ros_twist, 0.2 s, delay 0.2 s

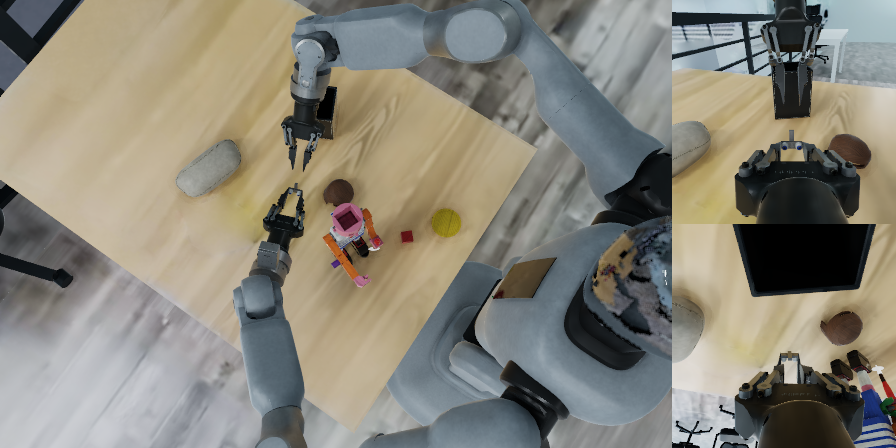R 572 -37 114, -21 58 -79, -94 -35 0, 22. L 556 9 64, 34 -84 -41, -93 -37 -2, 30. Camera 251 250 1356, 14 -18 -97, -82 -57 -1

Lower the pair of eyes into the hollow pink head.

right_twist: {linear: {x: -0.002, y: 0.000, z: -0.006}, angular: {x: -0.01, y: 0.01, z: -0.01}}
right_gripper: {position: 0.021}
left_twist: {linear: {x: 0.000, y: 0.000, z: 0.000}, angular: {x: 0.00, y: 0.00, z: 0.00}}
left_gripper: {position: 0.000}
